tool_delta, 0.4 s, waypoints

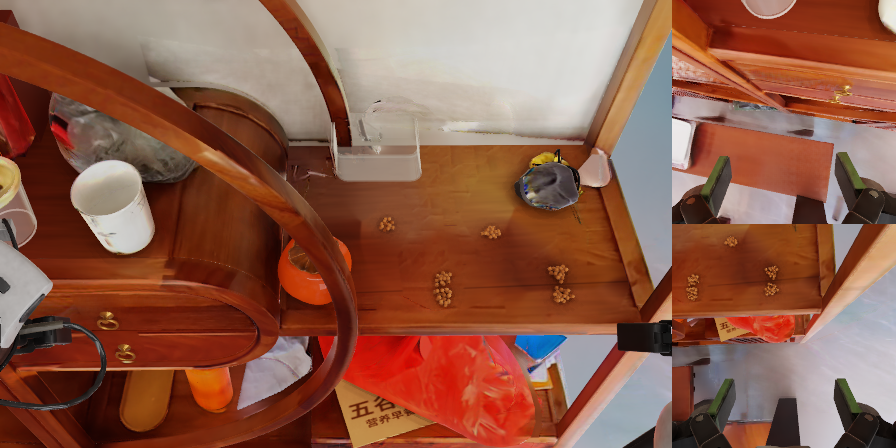R 355 663 340, -2 88 47, 100 3 -1, 86. L -365 685 346, -23 88 42, 96 14 23, 86. Camera 857, 0 80 60, 100 0 0

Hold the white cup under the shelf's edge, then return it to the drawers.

L516510512524515489500
